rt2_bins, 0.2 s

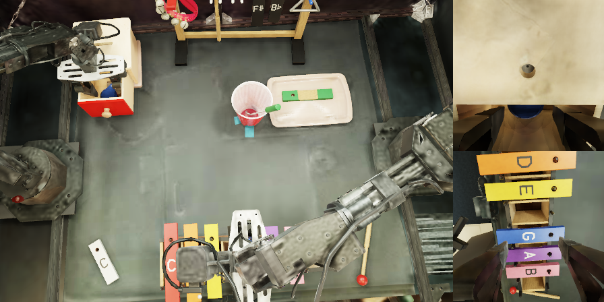R -217 -9 225, 0 18 -98, 100 0 0, 59. L 209 297 68, 0 0 -100, 4 -100 0, 52. Camera -201 6 854, 28 0 -96, -6 -100 -1

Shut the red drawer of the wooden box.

0 128 128 128 128 128 128 0 129 127 130 127 127 128 5
